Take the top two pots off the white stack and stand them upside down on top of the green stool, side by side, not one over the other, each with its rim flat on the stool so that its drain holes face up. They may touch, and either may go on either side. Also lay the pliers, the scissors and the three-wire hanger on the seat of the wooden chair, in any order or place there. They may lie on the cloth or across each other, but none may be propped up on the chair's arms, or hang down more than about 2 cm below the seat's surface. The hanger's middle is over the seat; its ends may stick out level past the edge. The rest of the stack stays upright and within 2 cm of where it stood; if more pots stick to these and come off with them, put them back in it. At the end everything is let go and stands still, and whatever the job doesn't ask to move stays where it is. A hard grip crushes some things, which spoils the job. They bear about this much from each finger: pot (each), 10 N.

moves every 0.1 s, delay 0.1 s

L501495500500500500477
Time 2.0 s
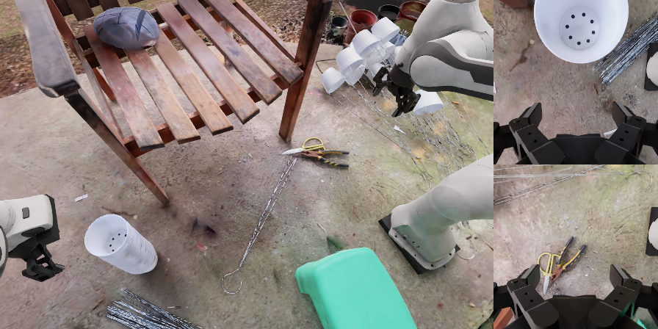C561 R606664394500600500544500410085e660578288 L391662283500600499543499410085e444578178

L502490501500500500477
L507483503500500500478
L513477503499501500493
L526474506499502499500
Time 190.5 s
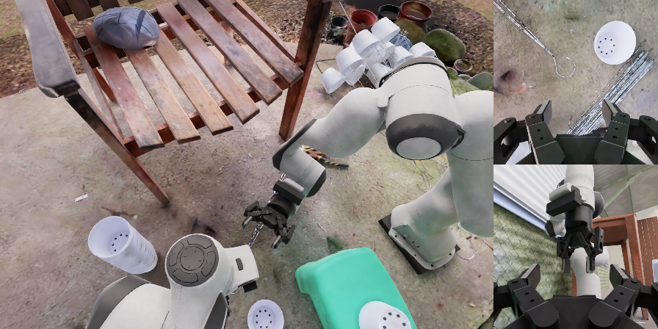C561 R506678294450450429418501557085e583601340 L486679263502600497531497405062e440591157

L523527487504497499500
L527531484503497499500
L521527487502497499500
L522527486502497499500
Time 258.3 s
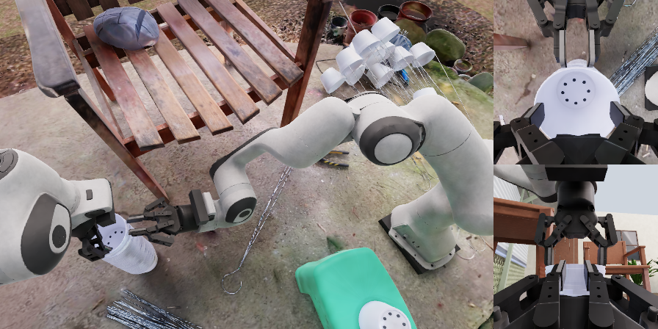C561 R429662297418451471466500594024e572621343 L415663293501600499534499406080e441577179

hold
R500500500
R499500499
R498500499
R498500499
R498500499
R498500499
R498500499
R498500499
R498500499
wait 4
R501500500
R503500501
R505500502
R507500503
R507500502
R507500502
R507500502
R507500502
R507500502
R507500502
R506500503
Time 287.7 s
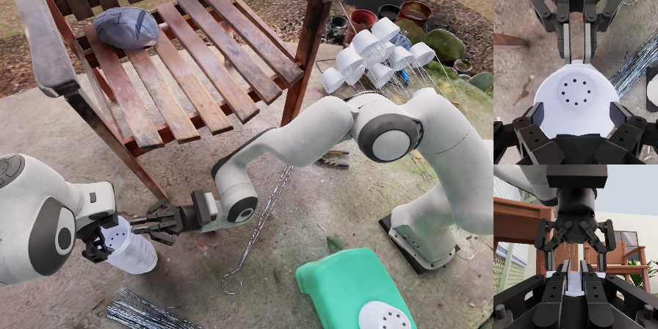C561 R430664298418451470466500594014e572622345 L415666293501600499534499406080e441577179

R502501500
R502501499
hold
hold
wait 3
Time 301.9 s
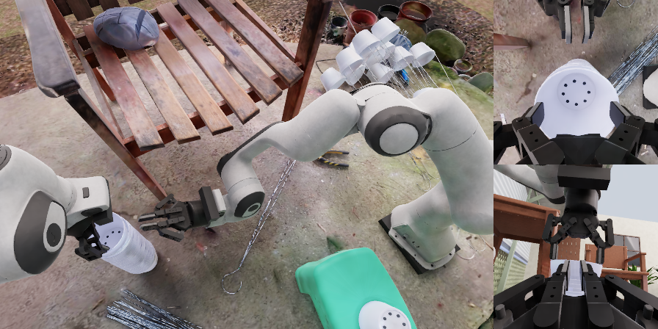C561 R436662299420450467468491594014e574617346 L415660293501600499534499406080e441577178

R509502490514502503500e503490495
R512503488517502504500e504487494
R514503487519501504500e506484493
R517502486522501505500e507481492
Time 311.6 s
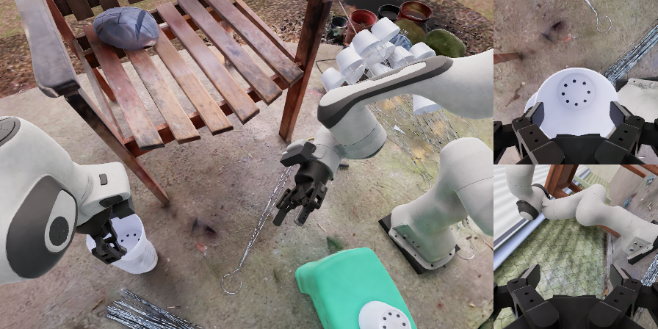C561 R521648294448499414458587525085e642570329 L434643287503600493541492409080e444581173

L540497487488484492500
L543497488486481490500
L544497491484479488500
L543498493483479487500
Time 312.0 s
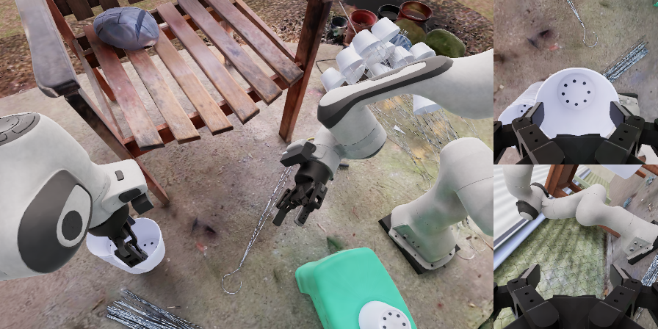C561 R521648294448499414458587525085e642570329 L446642284514598484555479419080e444579175

L542497495483479487500
L541497496484479486500
L540496496484478485500
L539496496485478485500
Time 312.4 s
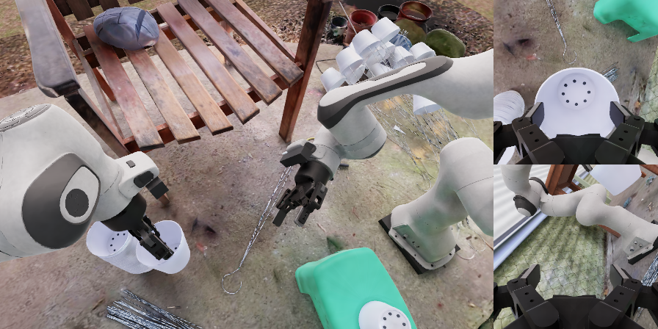C561 R521648293448500414458587525085e642570329 L458643284532592475565460436080e443577180

L539495495486479485500
L539496495486479485500
L539498494486479484500
L539499493487479484500
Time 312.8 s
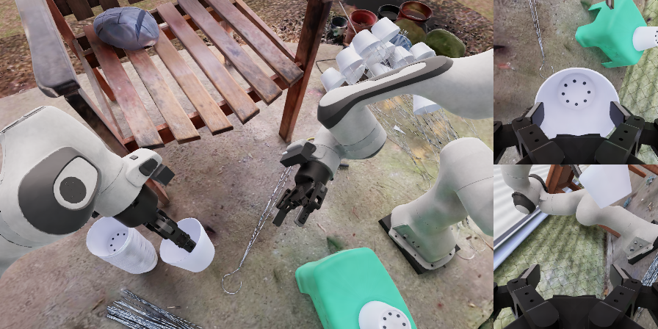C561 R521648293448500414458587525085e642570329 L470641285551582474569443455080e443576183

L538500494488479483500
L538501495490478483500
L537502497492478483500
L537502496494478484500
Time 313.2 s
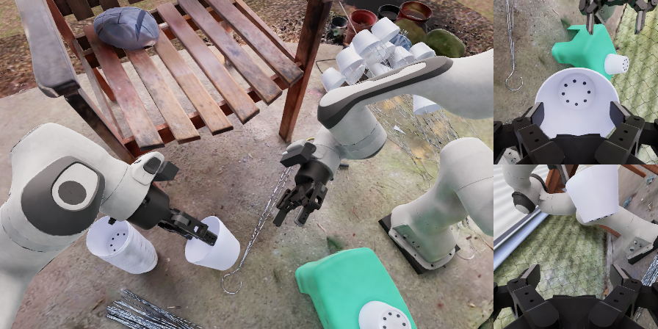C561 R521649293448500414458587525085e642570329 L481640286570568477563427475080e443576183

L537502495495477484500
L537501493496478484500
L536501491496478485500
L531501490497481487500
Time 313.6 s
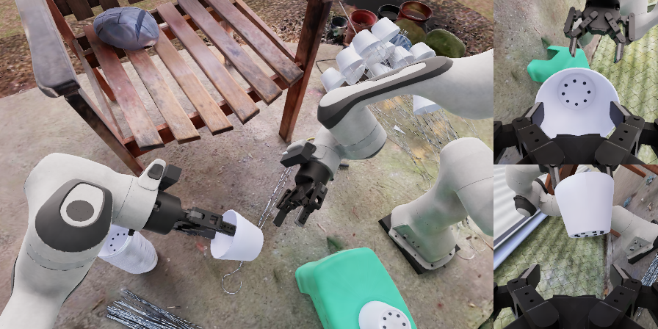C561 R521649293448500414458587525085e642570329 L490640288583555488554416489080e444577179

L526501490497483489500
R499499498 L519500490497487492500
R497499496 L514500490498490494500
R494498490 L509499491498493496500
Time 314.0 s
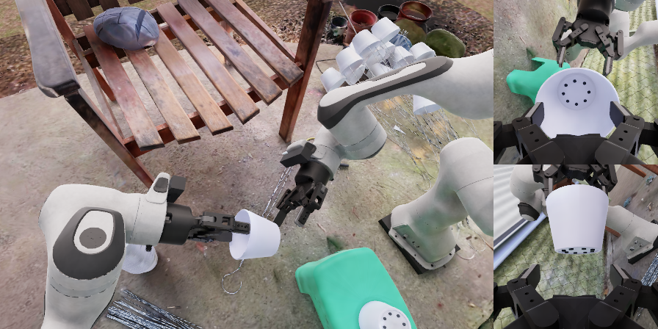C561 R521649293448500414458587525085e642570329 L498641288590544500544410498080e445581173

R490498486 L506499491498495497500
R487499481 L504499492498496498500
R485501480 L504499492499497499500
R484502482 L504498492499497499500
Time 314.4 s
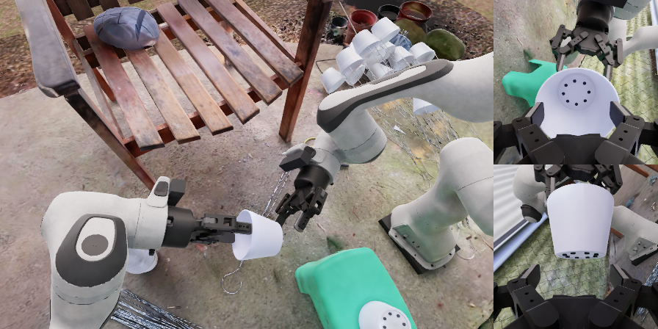C561 R520648289448498414458587524085e642570328 L498641288590543502543410499080e445582170

R485503488 L504498491499497499500
R484503491 L504499491
R483503492 L502499493
R482504491 L500500496
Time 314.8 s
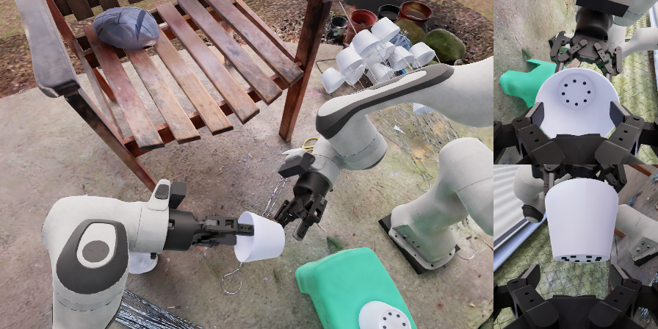C561 R519647285448498414457587523085e641570328 L500640286590543503543410501080e445583168

R482505490
R483506492
R483507492 L500500502
R482507492 L500499502
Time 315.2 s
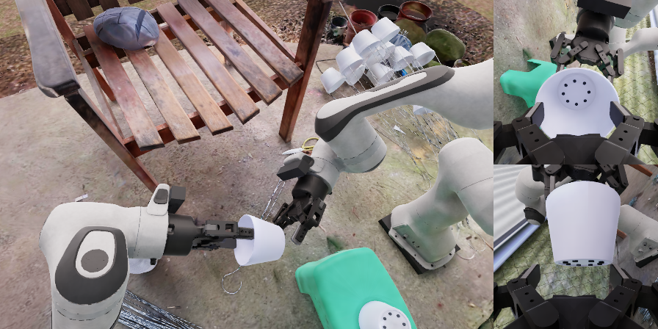C561 R518646283448498414457587523085e641570328 L500640285590543504543410501080e445585166

R483507494 L500499502
R484507495 L500499502
R485507497 L500499502
R485507498 L500499502
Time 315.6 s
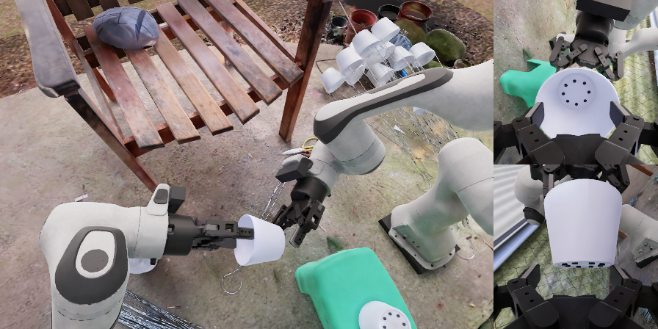C561 R517646282448498414457587523085e640570327 L500640285590543504543410501080e445585166

R486507498 L500499502
R486507498 L500499502
R488506498 L500499502
R491505498 L500500502
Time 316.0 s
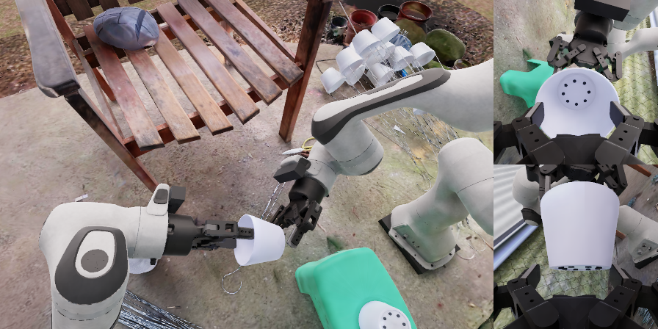C561 R516647282448499415458587524085e639570327 L499640285590543504543410501080e445585166

R495503499 L501500502
hold
R501498501
R502497502
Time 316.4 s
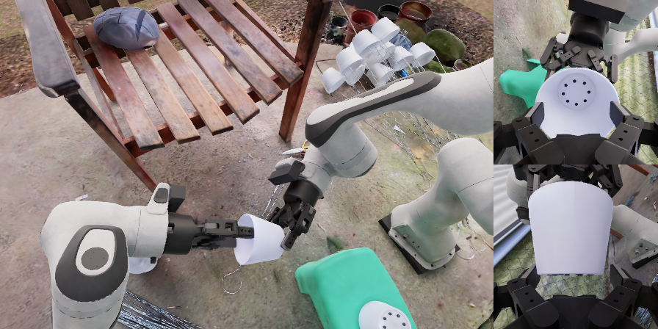C561 R513649281448500414458587525085e635570326 L500640286590542504542409502080e445584167

R503497502
R503497502
R503497502
R503497502
R503497502
R503497501
R503497501
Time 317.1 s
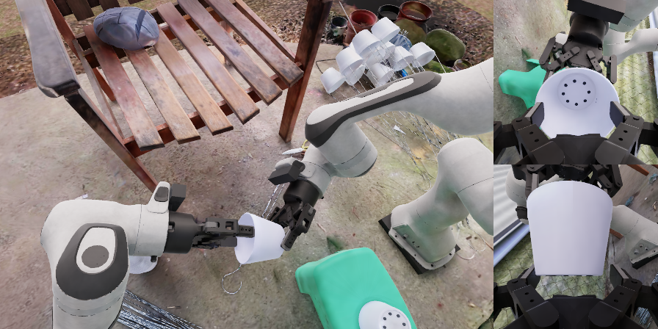C561 R513649281448500415458587525085e635570326 L500640286591542504542409502080e445584167

R503498501
R503499501
R503501500
R503501500
